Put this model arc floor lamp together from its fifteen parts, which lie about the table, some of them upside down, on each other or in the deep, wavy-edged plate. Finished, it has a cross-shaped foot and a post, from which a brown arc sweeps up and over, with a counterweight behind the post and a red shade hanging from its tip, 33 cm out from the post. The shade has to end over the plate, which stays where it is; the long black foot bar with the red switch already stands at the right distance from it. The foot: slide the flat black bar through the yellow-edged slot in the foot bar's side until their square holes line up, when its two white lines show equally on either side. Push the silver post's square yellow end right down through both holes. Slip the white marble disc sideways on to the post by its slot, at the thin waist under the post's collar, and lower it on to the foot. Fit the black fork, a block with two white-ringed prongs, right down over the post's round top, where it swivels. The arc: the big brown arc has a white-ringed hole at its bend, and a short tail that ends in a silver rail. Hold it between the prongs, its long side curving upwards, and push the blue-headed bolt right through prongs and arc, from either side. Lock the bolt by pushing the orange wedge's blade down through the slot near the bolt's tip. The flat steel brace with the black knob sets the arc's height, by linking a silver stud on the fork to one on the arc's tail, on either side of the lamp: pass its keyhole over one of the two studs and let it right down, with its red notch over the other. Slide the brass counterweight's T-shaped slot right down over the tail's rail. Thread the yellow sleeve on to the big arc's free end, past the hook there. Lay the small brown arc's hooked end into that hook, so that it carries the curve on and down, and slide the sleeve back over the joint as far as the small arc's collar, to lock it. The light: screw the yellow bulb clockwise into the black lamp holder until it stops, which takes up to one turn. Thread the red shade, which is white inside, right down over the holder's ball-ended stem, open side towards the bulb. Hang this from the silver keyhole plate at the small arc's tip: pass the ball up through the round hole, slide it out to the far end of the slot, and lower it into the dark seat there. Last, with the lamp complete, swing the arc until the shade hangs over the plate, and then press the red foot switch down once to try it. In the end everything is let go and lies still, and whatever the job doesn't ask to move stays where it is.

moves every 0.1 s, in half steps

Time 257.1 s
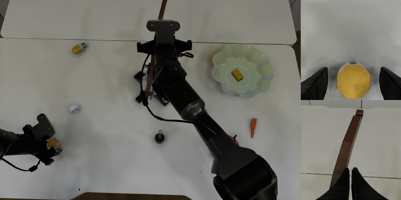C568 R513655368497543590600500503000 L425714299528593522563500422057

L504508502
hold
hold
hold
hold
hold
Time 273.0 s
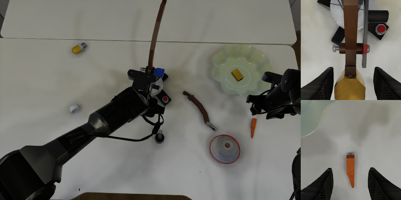C568 R595703320499600498595501469038 L499689324509593537597500475044

L512500495498488500500
L514500495500484500500
L514500495500484500500
L516500497500484500500
L518500496500484500500
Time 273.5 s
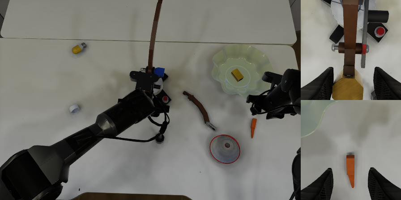C568 R595703320499600498595501469038 L501689324505593537599500485044

L518500496500484500500
L516500497500484500500
L510500497500490500500
L506500497
L498500500
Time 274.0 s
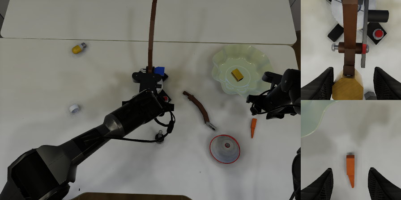C568 R595703320499600498595501469038 L503689324502593537600501493044

L494500503
L495458484500502498500
L493418466498506496500
L501414466493520491500
L510426473491532485500
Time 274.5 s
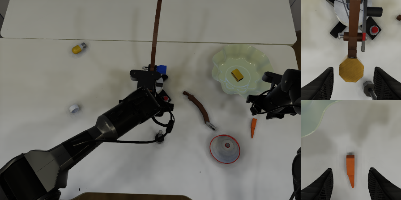C568 R595703320499600498595501469038 L503680320506593535599498488044

L505454492490542481500
L493470507490544479500
L476480524492546477500
L465486533494546476500
L453492540498544474500
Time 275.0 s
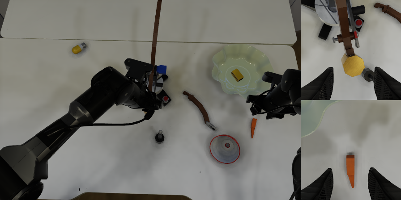C568 R595703320499600498595501469038 L499676322527594522590483461044

L446494545502544474500
L442494549508540471500
L440494549511538469500
L440488549519536466500
L440484547523534466500
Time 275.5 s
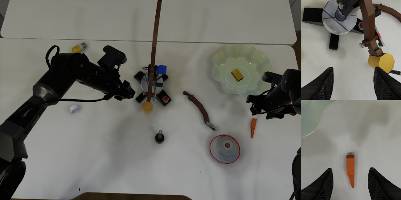C568 R595703320499600498595501469038 L486677331549586513572469438044

L446480547531528465500
L450476545535526465500
L456470544539522468500
L461464541542518470500
L467460539544514472500
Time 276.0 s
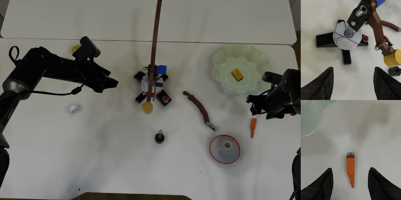C568 R595703320499600498595501469038 L476674339568571519554470422044

L469458539546512474500
L469454539548510476500
L469450539550506478500
L469448537550502480500
L469448537553500483500
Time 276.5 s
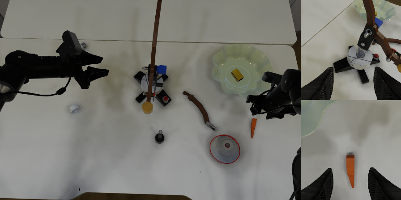C568 R595703320499600498595501469038 L470666347580549533543490410044

L476460526537498489500
L485474515522498494500
L491484509508496497500
L494490505504496498500
L494490505
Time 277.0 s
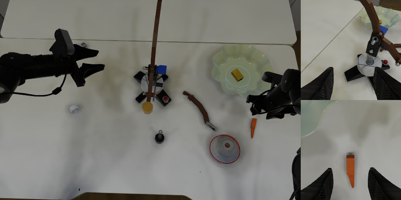C568 R595703320499600498595501469038 L468663350582543538543499410044

L494490505
L496492502
L498494500
hold
hold
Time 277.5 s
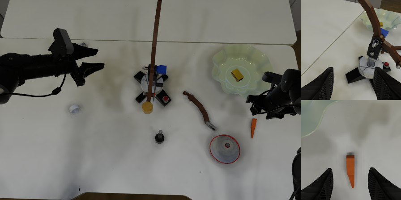C568 R595703320499600498595501469038 L468662350582542540544500410044

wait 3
R500520498498500500500
R498536496496500500500
R498538496
R498536500496500500500
R496530504
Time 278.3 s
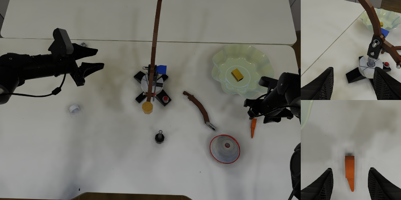C568 R594709318498600493595500469038 L468662350582542540544500410044

R499528506
R499522506500498498500
R498518504
R498518504
R499518506
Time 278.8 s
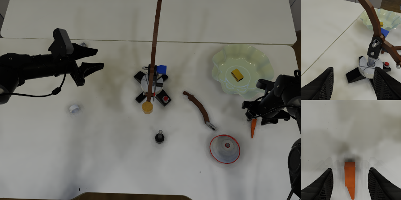C568 R594713318497600492595500469038 L468662350582542540544500410044

R498518504500500500500
R500514504
R500508504
R501502506
R499500506
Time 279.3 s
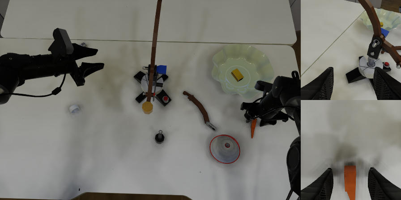C568 R594715318497600491595500469038 L468662350582542540544500410044

R501500506
R501500506
R500500504
hold
hold
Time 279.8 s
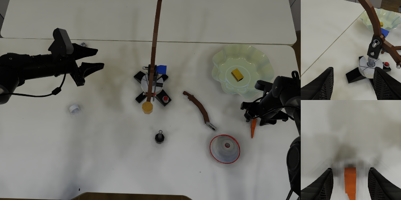C568 R594715319497600492595500469038 L468662350582542540544500410044

hold
hold
R500500500500500500461
R500500500500500500461
R500500500500500500476
R500500500500500500489
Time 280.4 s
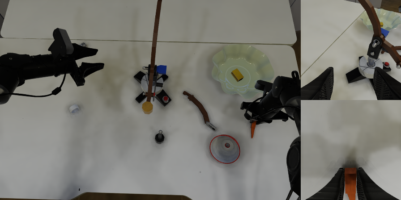C568 R594715319497600492595500469012 L468662350582542540544500410044

R500500500500500500489
R500500500500500500489
R500488502
R500478502
R500458502
R500438500502500498490
R500446498
R500460500
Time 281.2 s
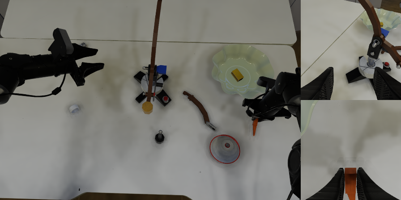C568 R594710319498600493595500469012 L468662350582542540544500410044

R502478500
R502484498
R504484498
R504484498
R502486500
